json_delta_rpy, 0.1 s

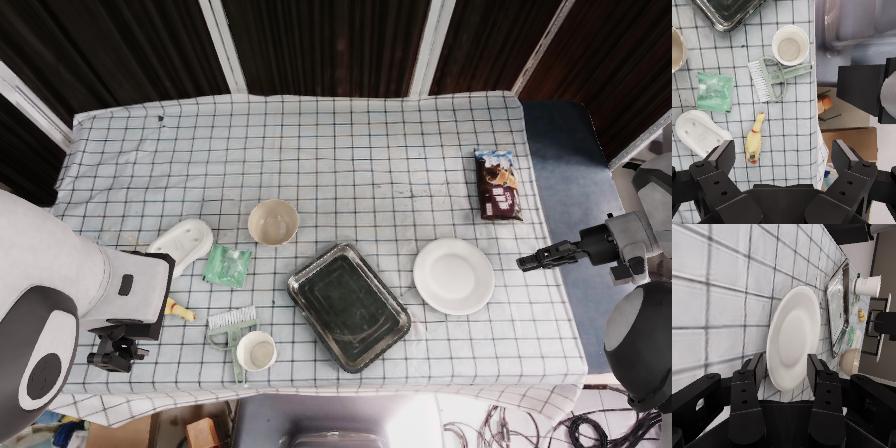R 498 -406 77, -13 82 -55, -12 54 83, 40. L 325 257 307, -1 2 -100, -100 1 1, 85. Camera 233 -17 865, 40 2 -92, 3 -100 -1

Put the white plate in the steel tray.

{"right": {"position": {"x": 0.1, "y": 0.5, "z": -0.9}, "rotation": {"roll": 0.0, "pitch": -0.2, "yaw": 0.0}}}
